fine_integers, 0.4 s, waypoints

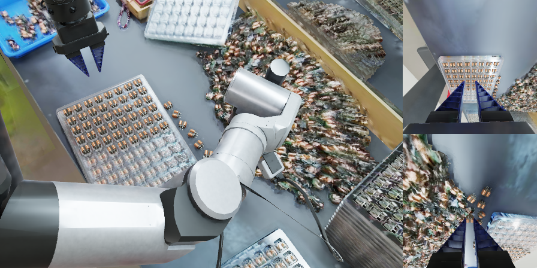R 453 -112 49, 2 13 -99, -100 -5 -2, 18. L 288 236 127, -2 -17 -98, 100 -10 0, 28. Camera 115 -467 914, 30 44 -85, 82 -57 0
45337,-11213,4910,-21929,20915,1245,1799,28833,23635,12670,22333,20263,-1958,2750

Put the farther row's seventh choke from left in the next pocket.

38874,-6085,6633,-22015,20737,1252,324,28759,23659,12622,22254,20349,-2041,2709
